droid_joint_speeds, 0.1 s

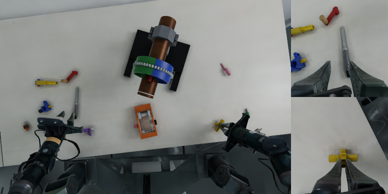R joints -32 82 -21 24 37 73, 161 -342 44, 14 21 -97, -83 56 0, 10. L joints 14 84 -8 31 -20 -4, 250 332 52, 64 1 -77, -17 -98 -14, 38. Camera 296 -17 696, 2 1 -100, -5 -100 -1

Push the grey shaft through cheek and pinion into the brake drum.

[0.00, 0.00, 0.00, 0.00, 0.00, 0.00, 1.00, 0.15, 0.08, 0.11, 0.08, -0.27, 0.02, 0.61]
